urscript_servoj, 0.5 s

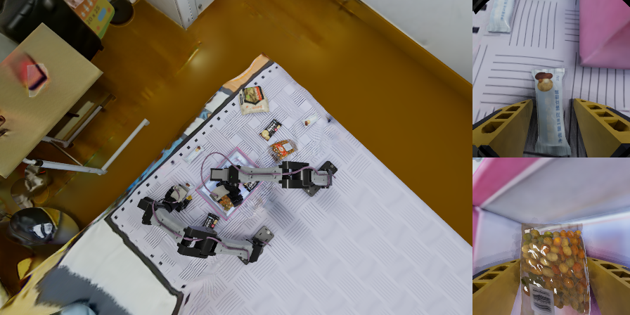R joints 44 131 95 -45 -41 -35, 257 166 38, -36 56 -75, 90 1 -43, 84. L joints 23 141 111 -71 34 108, 429 310 14, 6 -57 -82, -99 -13 2, 60. Camera 281 84 1085, 9 -8 -99, -70 -71 0
servoj([0.7651, 2.2807, 1.6619, -0.7787, -0.7137, -0.6071]) # right
rq_move(27) # right
servoj([0.3931, 2.4622, 1.9412, -1.2454, 0.5850, 1.8907]) # left
rq_move(94) # left

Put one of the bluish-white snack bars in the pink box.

servoj([0.7701, 2.2808, 1.6581, -0.7628, -0.7109, -0.5990]) # right
rq_move(54) # right
servoj([0.3931, 2.4620, 1.9412, -1.2424, 0.5850, 1.8906]) # left
rq_move(93) # left
